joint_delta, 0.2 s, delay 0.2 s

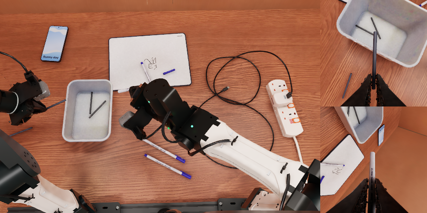R joints 50 87 62 -6 5 -108, 313 88 221, 63 58 -52, 11 59 80, 8. L joints 35 106 88 -80 27 102, 298 364 148, 15 -46 -88, -91 -41 6, 4. Camera 7 24 905, 35 -1 -93, -3 -100 0

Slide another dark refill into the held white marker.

R428408352641387542493 L407407455515515403496
